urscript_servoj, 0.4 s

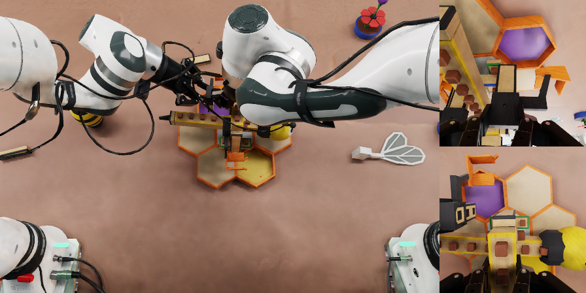R joints 43 15 13 -112 -4 128 62, 337 -17 194, 1 1 -100, -5 -100 -1, 32. L joints -23 12 -18 -130 -73 148 -61, 404 69 165, -5 -70 -72, 100 -9 2, 38. Camera -89 19 1042, 36 1 -93, 0 -100 -2
servoj([0.7577, 0.2544, 0.2250, -1.9496, -0.0663, 2.2340, 1.0805]) # right
rq_move(162) # right
servoj([-0.4057, 0.2093, -0.3127, -2.2649, -1.2799, 2.5794, -1.0613]) # left
rq_move(144) # left

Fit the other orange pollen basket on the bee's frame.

rq_move(255) # right
servoj([-0.4402, 0.1960, -0.3444, -2.2737, -1.3368, 2.6285, -1.1056]) # left
rq_move(254) # left
